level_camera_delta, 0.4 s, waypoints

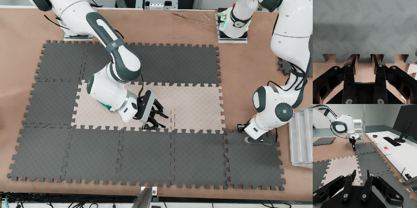R 26 810 195, 75 61 -24, -31 0 -95, 42. L 472 1026 196, 0 100 -1, -100 0 5, 35. Camera 1041, -1 95 32, 100 1 0

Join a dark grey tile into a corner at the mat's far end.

R500500500500500500501 L500500481500499500499
